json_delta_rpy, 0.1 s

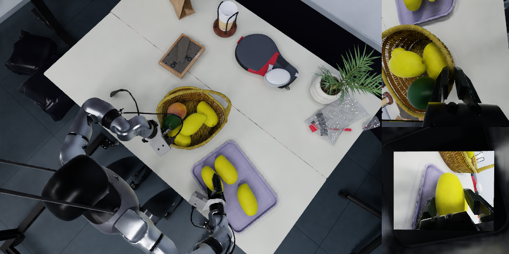R 260 -219 48, 61 62 -49, 53 13 84, 57. L 261 2 74, 22 -39 -89, -91 24 -33, 11. Camera 146 -216 1075, 20 18 -96, 65 -76 0

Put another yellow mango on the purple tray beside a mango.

{"right": {"position": {"x": 0.1, "y": -0.1, "z": -0.6}, "rotation": {"roll": -0.2, "pitch": 0.1, "yaw": -0.2}, "grip": 0.85}, "left": {"grip": 0.00}}
